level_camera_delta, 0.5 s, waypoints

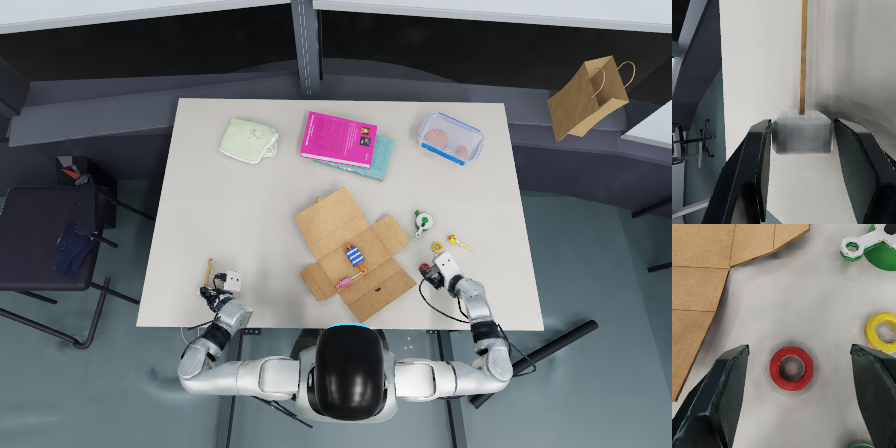R 288 1024 232, -44 67 60, 81 1 58, 53. L -361 1047 159, -70 56 45, 61 79 -4, 34. Camera 1079, 1 94 33, 100 -1 0

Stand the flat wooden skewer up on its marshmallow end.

R502503497499500500501 L501505502500504509490
